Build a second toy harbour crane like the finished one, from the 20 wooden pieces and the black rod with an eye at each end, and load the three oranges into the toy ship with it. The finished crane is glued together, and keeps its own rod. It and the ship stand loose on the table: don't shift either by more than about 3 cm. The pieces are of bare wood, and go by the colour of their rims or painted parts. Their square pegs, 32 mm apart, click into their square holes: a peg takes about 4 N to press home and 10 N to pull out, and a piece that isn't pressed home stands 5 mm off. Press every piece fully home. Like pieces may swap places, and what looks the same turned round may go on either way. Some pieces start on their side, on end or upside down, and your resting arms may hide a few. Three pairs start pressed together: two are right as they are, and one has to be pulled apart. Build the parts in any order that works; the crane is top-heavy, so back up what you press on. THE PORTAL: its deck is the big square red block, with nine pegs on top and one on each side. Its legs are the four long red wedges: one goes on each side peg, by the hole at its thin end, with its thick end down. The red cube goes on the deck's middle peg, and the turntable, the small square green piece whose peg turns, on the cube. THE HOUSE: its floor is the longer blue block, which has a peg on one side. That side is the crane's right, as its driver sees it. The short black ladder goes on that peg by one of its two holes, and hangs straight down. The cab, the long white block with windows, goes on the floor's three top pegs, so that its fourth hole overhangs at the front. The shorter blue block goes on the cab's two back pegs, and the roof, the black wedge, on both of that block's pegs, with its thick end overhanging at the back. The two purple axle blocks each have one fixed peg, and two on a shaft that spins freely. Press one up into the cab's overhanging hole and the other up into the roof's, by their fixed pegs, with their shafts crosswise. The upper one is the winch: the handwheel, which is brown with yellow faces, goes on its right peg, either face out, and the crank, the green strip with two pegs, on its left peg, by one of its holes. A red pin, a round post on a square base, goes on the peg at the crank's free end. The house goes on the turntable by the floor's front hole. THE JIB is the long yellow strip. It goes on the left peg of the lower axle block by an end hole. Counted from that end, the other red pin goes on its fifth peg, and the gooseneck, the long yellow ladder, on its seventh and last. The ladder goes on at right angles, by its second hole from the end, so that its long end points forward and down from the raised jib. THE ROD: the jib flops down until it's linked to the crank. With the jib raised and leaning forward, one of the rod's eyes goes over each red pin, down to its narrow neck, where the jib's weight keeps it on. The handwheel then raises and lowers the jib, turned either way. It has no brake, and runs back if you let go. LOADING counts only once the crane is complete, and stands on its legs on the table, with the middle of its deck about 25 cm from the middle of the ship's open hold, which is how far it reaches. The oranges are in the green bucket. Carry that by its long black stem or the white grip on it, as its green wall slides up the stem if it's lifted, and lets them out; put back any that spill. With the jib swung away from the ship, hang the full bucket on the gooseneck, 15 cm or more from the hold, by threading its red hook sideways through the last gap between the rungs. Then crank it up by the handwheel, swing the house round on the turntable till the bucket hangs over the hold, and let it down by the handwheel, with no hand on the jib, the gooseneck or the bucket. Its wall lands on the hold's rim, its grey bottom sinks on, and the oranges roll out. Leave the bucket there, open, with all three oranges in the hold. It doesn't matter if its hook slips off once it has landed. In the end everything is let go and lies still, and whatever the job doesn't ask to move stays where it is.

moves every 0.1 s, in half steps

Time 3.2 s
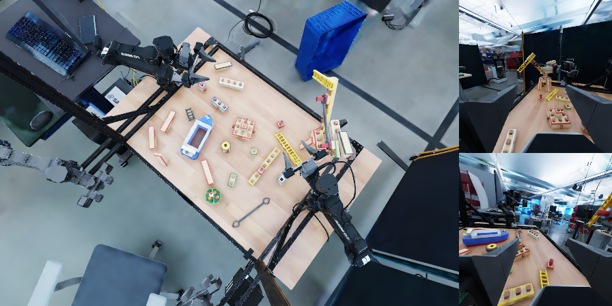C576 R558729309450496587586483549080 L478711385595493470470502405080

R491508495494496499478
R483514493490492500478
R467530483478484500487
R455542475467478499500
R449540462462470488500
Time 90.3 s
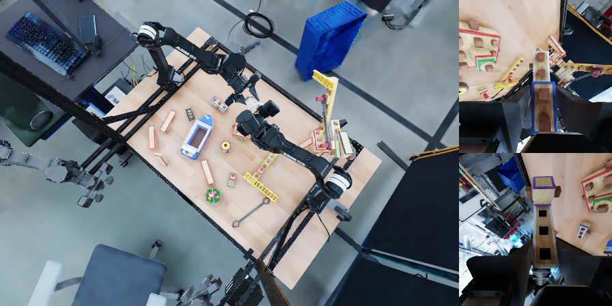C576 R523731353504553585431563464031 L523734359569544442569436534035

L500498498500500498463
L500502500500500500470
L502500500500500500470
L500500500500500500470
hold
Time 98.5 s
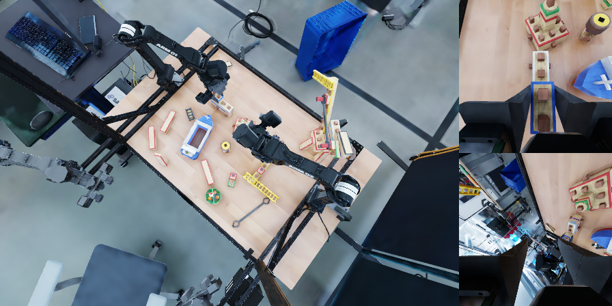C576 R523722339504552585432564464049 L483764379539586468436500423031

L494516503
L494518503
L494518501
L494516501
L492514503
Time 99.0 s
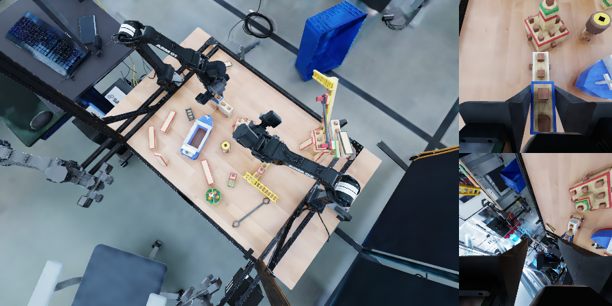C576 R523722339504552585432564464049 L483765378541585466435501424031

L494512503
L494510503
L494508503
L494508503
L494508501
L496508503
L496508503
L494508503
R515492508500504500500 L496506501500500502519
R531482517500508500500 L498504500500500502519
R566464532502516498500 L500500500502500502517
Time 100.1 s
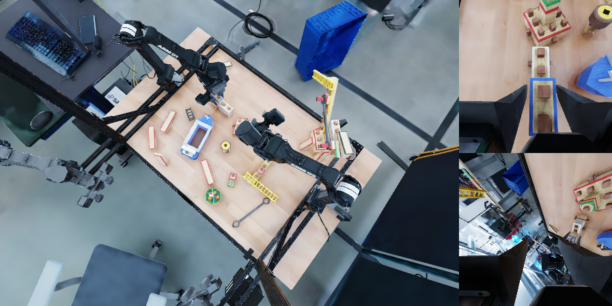C576 R527720341508552585430564468049 L482767379539586468436500423048

R592452540501520496500 L506492499
R605448538501522496500 L501486504
R610448531501522496500 L495478507
R584462519502516498500 L484462515
R557474511500512500500 L477448520
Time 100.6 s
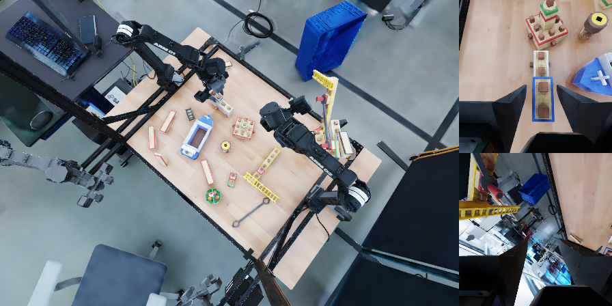C576 R550708348524551583428566480049 L480761381539586468436500423049

R523488504 L480448513499496504500
R508496501 L489454506497494507500
L514460475493480519500
L536462450491470532500
L551468415493454544500
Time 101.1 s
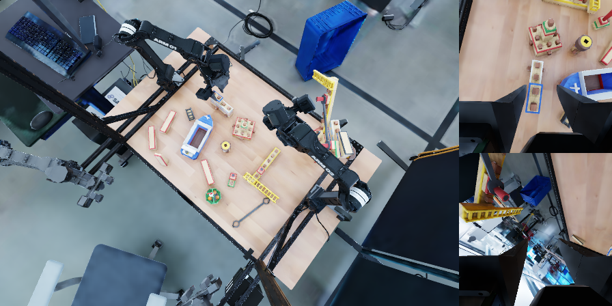C576 R552707349525551582427566481049 L483750375529591469450487415049

L556474398497446547500
L549490377503444544500
L541504376509444541500
L523520369514446534500
L511530369515446530500
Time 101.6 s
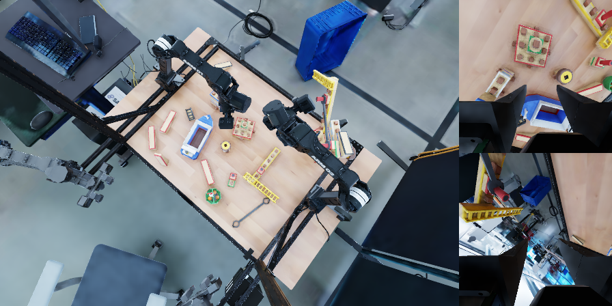C576 R552708349525551582427566481049 L493751344507599485500485401049

L494540375518450521500
L486544387519452515500
L483536418516466510500
L485528446511476504500
L492514477506490501500
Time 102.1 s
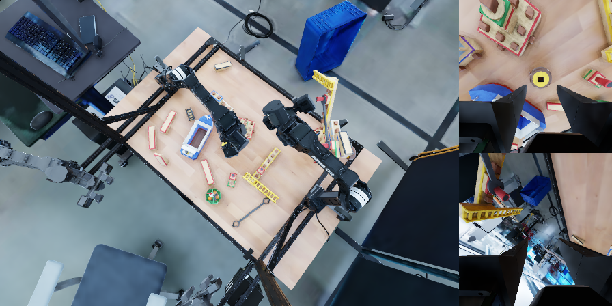C576 R552708349525551582427566481049 L490760322500600499531500405049

L499504494
hold
hold
hold
hold
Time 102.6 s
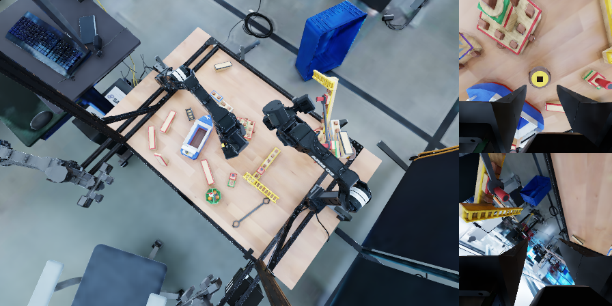C576 R552708349525551582427566481049 L490760322500600500532500405049

L500512500500500500520
L502522500500500500520
L500542500500500500512
L500552500
L500552500
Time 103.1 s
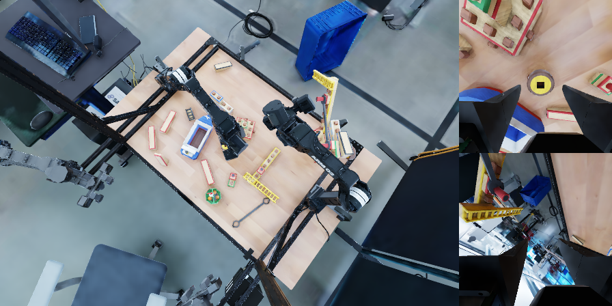C576 R552708349525551582427566481049 L490768322500600500532500405069

L502542498
L500530500
L500520500
L500508500
hold
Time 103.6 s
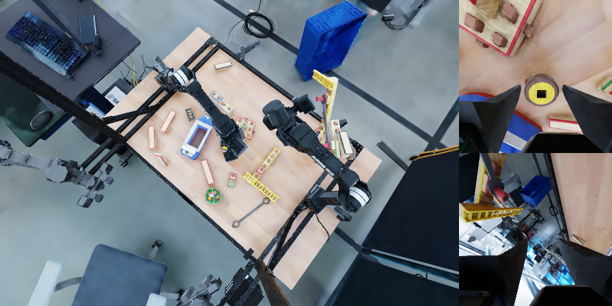C576 R552708349525551582427566481049 L490774322500600500532500405069

hold
hold
R486504490498490502508 L500500500502500500460
R472510478495482505508 L500500500502500500460
R444518452489462510505 L500500500500500500460
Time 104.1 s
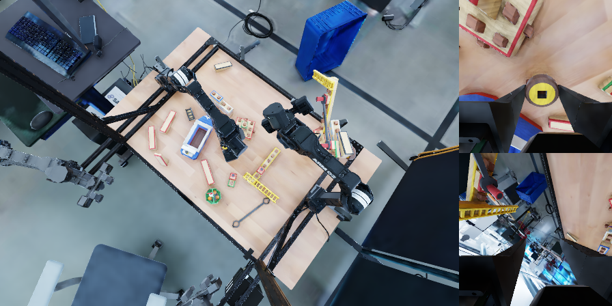C576 R549709346516553583427563473056 L490774322500600501532501405052

R424526431486448514500 L500500500500500500460
R417530412486440516500 L500496500500500500460
R415532402484436517500 L500492500500500500460
R425534397486436514500 L504476499499498496490
R432536393488436514500 L510460496498498490490
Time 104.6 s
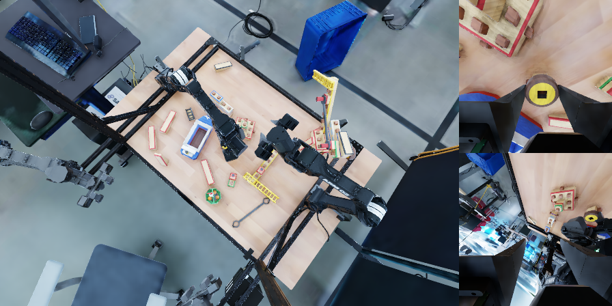C576 R529716323467562571445548432057 L490771322501600500532500405051

R445546397492442513500 L530448483495490470490
R454554406494448513500 L546444474492484453490
R471548434495464509500 L559436466484474438490
R485538458497478505500 L565428463476468429490
R495518481498490502500 L556414469468462428490
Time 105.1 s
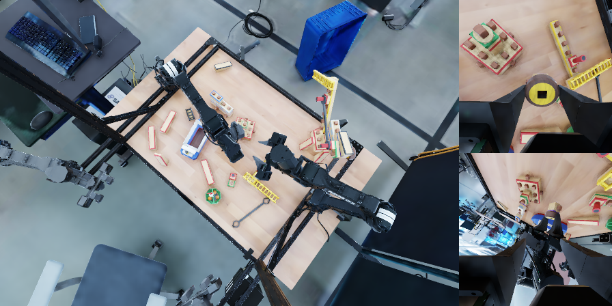C576 R521727306441561553467541415057 L503756315548587493543470415051

R499506492 L546404474463460431490
L530400485458460440490
L519400493457462446490
L508424501465472461490
L503448504475482474490
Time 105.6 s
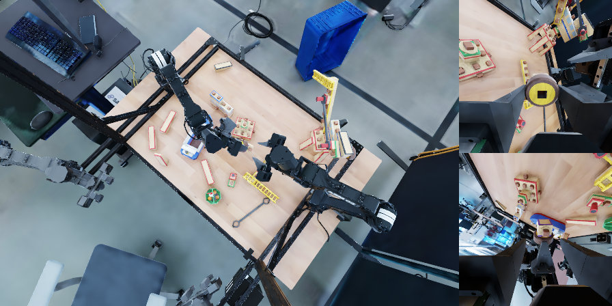C576 R521727305440561552467541415057 L510734311584553491540427444051

L500476502488492488490
L500492500
hold
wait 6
R495508505502502500493
R487514510502502500493
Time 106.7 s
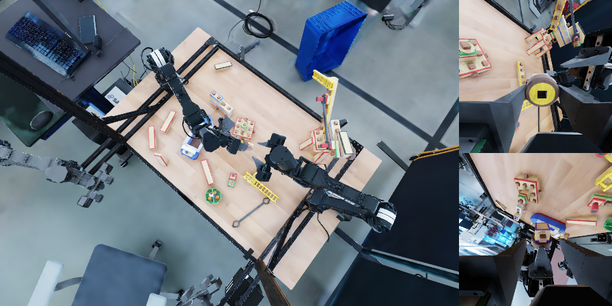C576 R520728306441561553467541415053 L510732312586550491538424447051

R477526520502502500495
R472532525
R474530525
R475526520
R482518513
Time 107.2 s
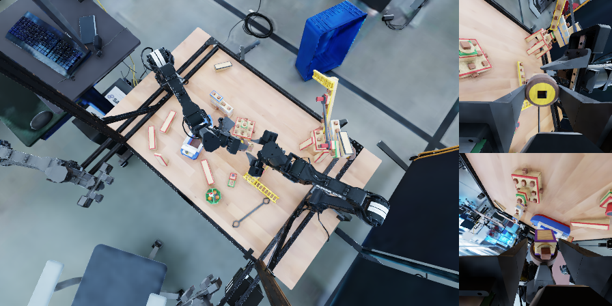C576 R514734311441561554466542416050 L510732312586550491538424447051

R489512508
R497504505
hold
hold
hold
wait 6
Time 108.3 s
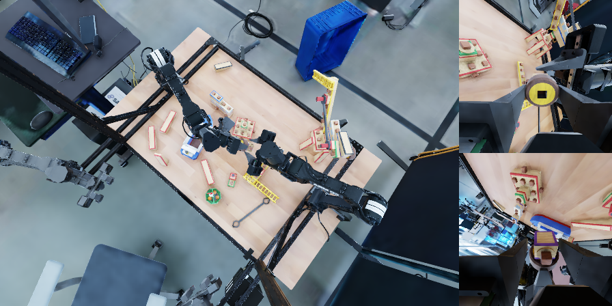C576 R513735312441561554466542416050 L510732312586550491538424447051

R500500500500500502460
R500500498500500502460
R500502500500500500463
R500500500500500500470
R500498500502500500470
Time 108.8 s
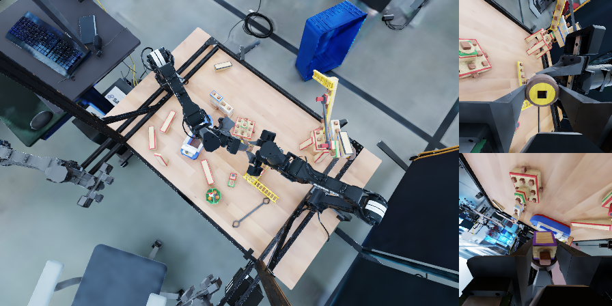C576 R513735312441560553466542416031 L510732312586550491538424447051

R500500500500500500470
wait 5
R502502500
R502504502
R504508501
R508510501500500498490
R510514500
R512516502499500496490
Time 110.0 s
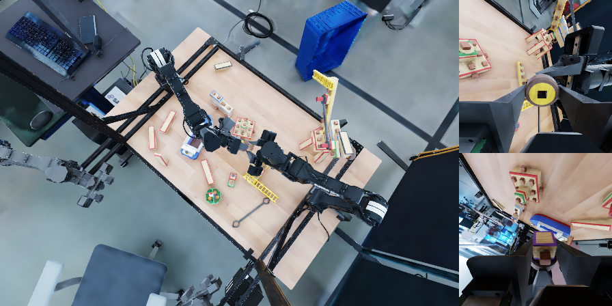C576 R514736312440559553467542416031 L510732312586550491539424448051

R516518499
R518514499
R516514499 L496500499
R510504498
R508498497
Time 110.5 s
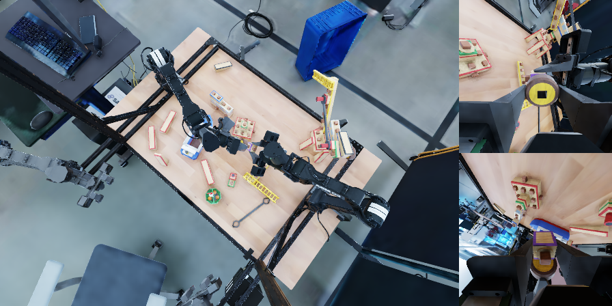C576 R517739312442561553467542416031 L510732311586550491538424447051

R510500498500500502490
R508502499
R506500497
R506498497500500502490
R504500499
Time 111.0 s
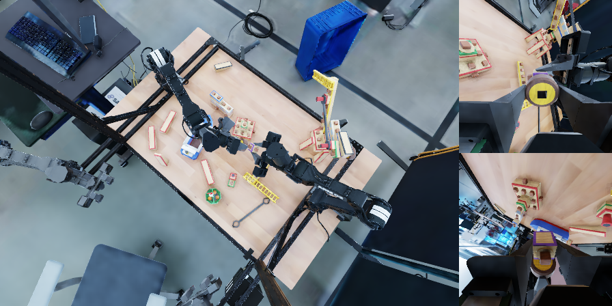C576 R519739311441561553467542416031 L510732311586550491538424447051

hold
hold
hold
L497500494490498500490
L494500489478496500490
L489498480454494501490
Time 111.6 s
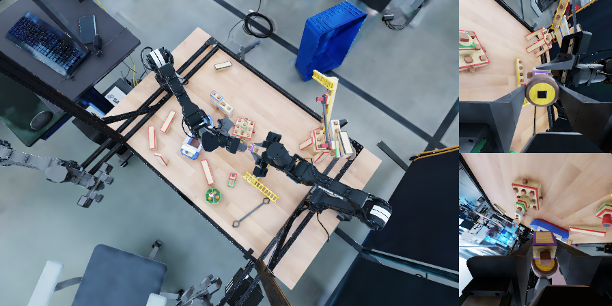C576 R519739311441561553467542416031 L509732310586549487539419457051

L483496470435492500490
R498490490510492498490 L478492467425492502490
R499482482518486497490 L475490470422492505490
R499472466534472495490 L472486474418496507490
R497460456546462495490 L470484478418498509490
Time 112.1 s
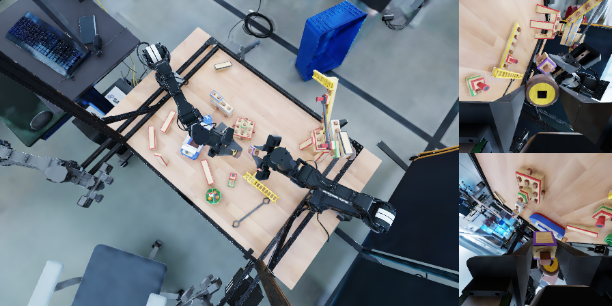C576 R519735306434553554479556420031 L503730303587536465544412518051

R492456451558456493490 L467480483421500511490
R488458451562456492490 L463478486421502513490
R469464460566458493490 L460474490421506515490
R454466469568460495490 L457472495421508515490
R437476476568466497490 L456470501424510516490
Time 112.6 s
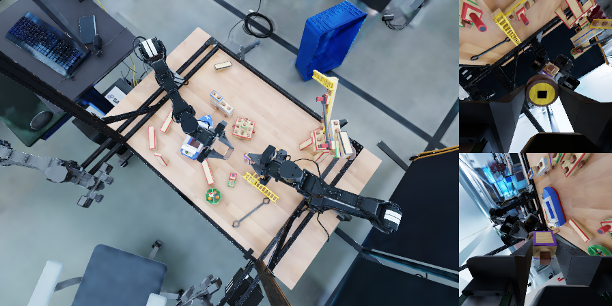C576 R511725297417528549507591460031 L494723300583514446553448567051

R426482480569468499490 L456470503428512518490
R426492482567474501490 L466476505448512515490
R430498483565480502490 L477484506465508510490
R451504484547486501490 L488492502485504505490
R468502489531492501490 L496498501
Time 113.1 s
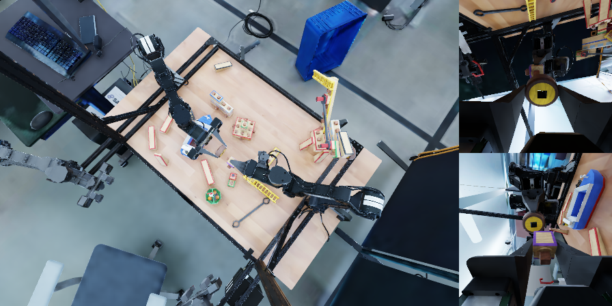C576 R496723293409505541510599511031 L488719301578502438561479576051

R487504494512496500490
R495502497
hold
hold
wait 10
L501504496502500498490
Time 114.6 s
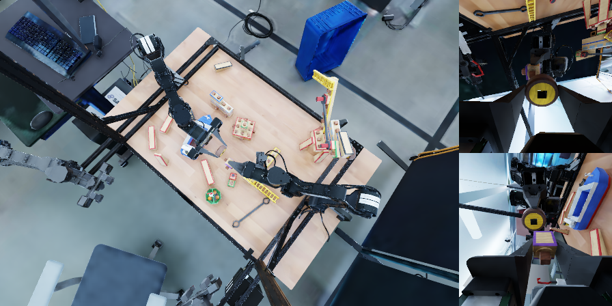C576 R494724292408504539510598515031 L488719301578502438561479576052

L501510492504500497490
L501518484505500495490
L503524479507500493490
L503520481505502495490
L504512487504502497490
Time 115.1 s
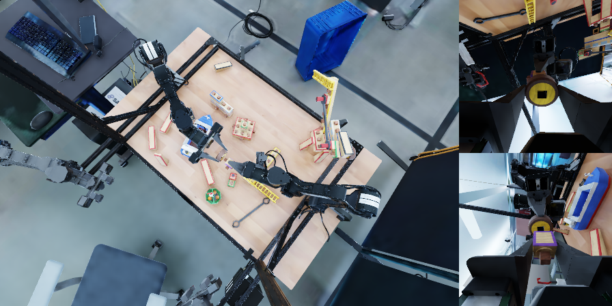C576 R494724292408504539510598515031 L489723298578501438560473575052

L507504491
L507500493
L507498493
L509500494
L505500495
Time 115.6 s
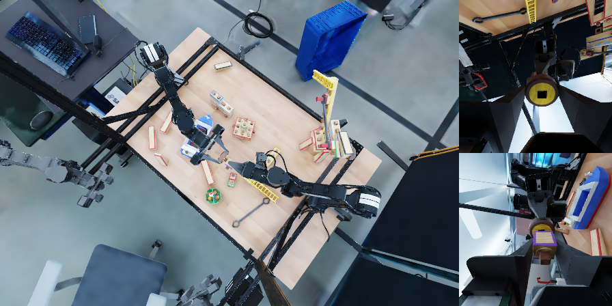C576 R494724291408504539510598515031 L490724296578501437561472575052

L503498495
L504498497
hold
R501500504 L504498501
R501500504 L504500501
L504498501
hold
R501500504
hold
L502500502
L500500502
L498500502
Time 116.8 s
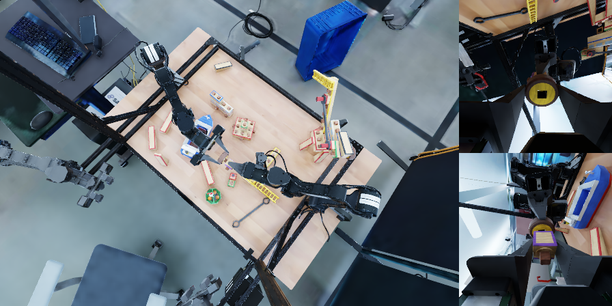C576 R494724291408504538510598515031 L490724296578501437561472574052

hold
L500500498
L501498496
L502498498
L504496499
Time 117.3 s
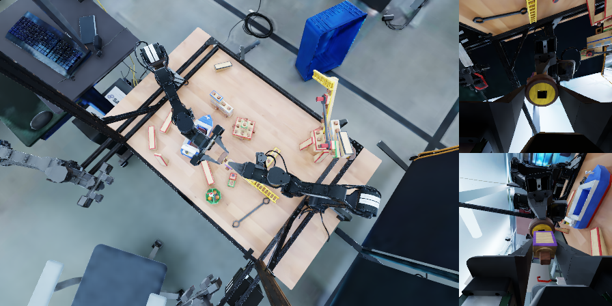C576 R494724291408504538510598515031 L490724296578501437561472575051

L504498499
L504500499
L504502501
L504504499
L502502498
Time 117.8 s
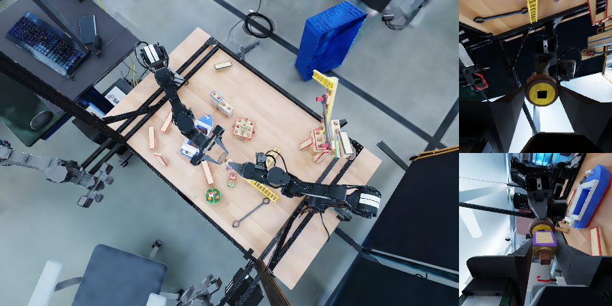C576 R494724291408504538510598515031 L490724295578501437561473574052

L501500496
R501498504 L501496496
R501498504 L502492498
R501498506 L507494503
R501498506 L509496505
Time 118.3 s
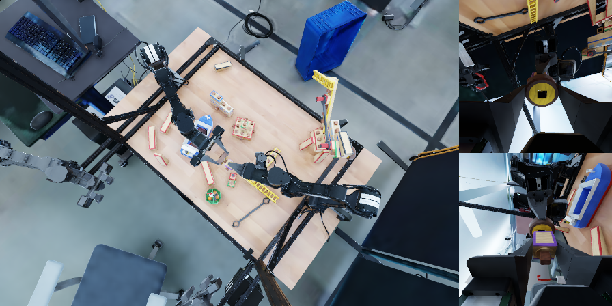C576 R494724291407504537510598515031 L490724295578502437561472574051

R501498504 L507500505
R501498504 L507504503
R501498504 L506502501
R501500504 L504502499
R501498504 L502498500
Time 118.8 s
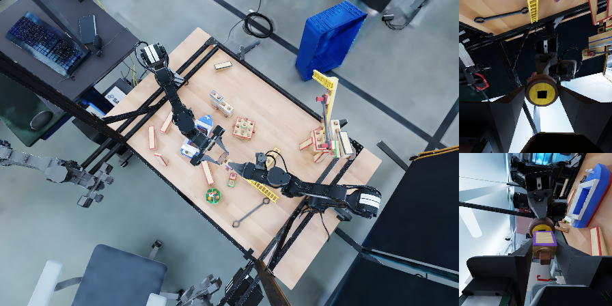C576 R494724291407504537510598515031 L490724295577501437561472574051

R501498504
R501498504
R499498504
R499498504
R501496504
R501498506
R501498504
R501498504
R501498504
L499498504
R501498504 L493498509
R501498504 L484500517
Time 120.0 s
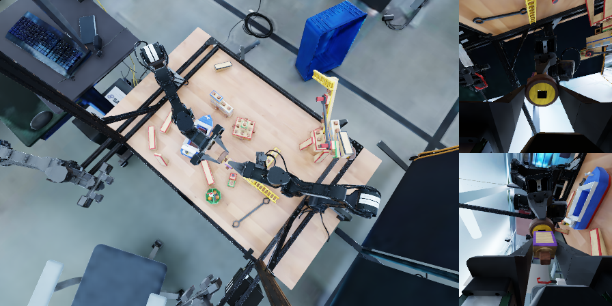C576 R494724292408504539510598515031 L489724297578501437560472575052

L477502522502500498490
R498506512509502494490 L483496535511502492490
R498514525520506489490 L494492548520504489490
R497518533524506486490 L503490544520504489490
R497518533524506486490 L505496534519504491490
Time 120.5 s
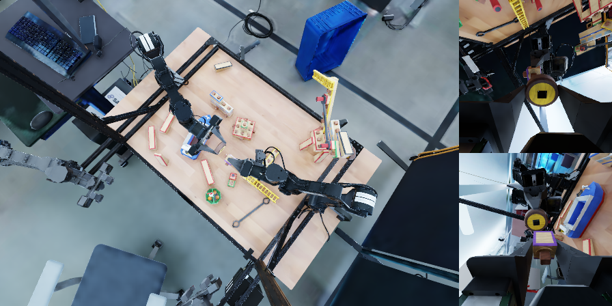C576 R494727297410505543518595526031 L487722306577503436560460569052

R499510518513504492490 L503498516509504494490
R499502504 L499500506
hold
hold
hold
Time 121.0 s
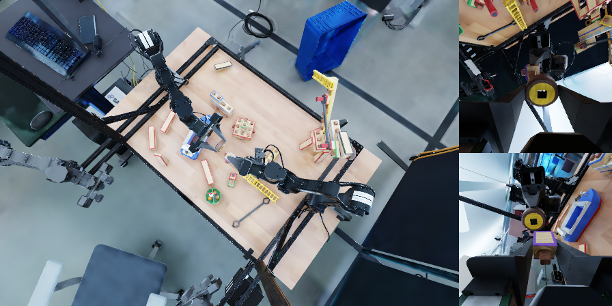C576 R494727298411506544521593529031 L487722307576504435560457567052

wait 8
L501504496
L503512491502500500490
L504520487502500498490
L506526485503500495490
L506522485
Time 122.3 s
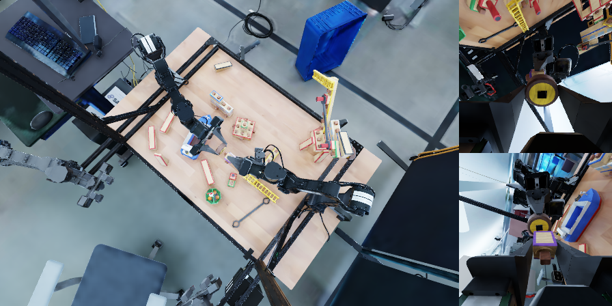C576 R494727298411506544521593529031 L488726305576503435560455567052

L506512489
L507506491
L507502493
L507500493
L507500493
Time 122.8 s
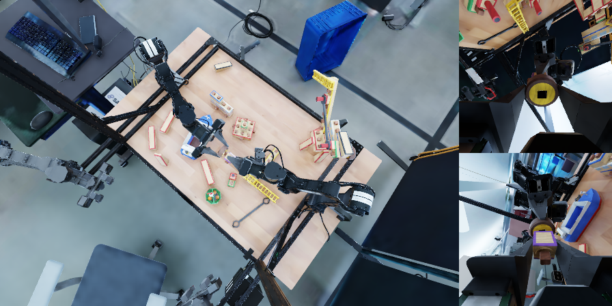C576 R494727298410506544521593529031 L489727303576503435559455567052

L505500495
L506500497
L506500497
L504498499
L504496499
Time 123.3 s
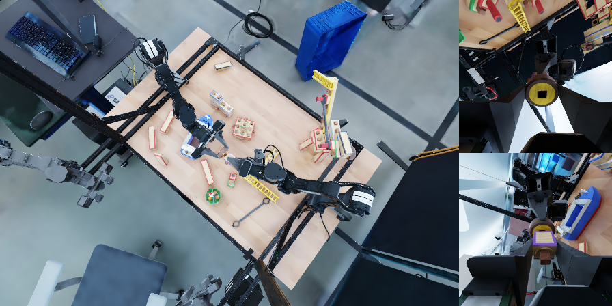C576 R494728297410507543521593529031 L489728302575504434560454566052

R501496504
R501496504 L504498499
R501496504 L504498501
R501498504 L504498499
R501498504 L504498499
R501496504 L504496499
R499496504 L504496499
R499496504 L500498502
R501496504 L501498504
R501496504 L500500502
L498500500
L498502498
L500504498
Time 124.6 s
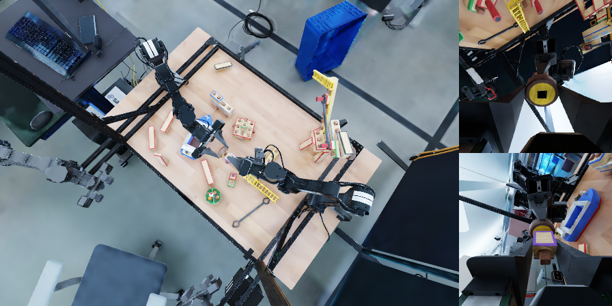C576 R494728298410506544521593529031 L489728302576503435559455567052

L501502496
L501502496
L501500496
L502500498
hold
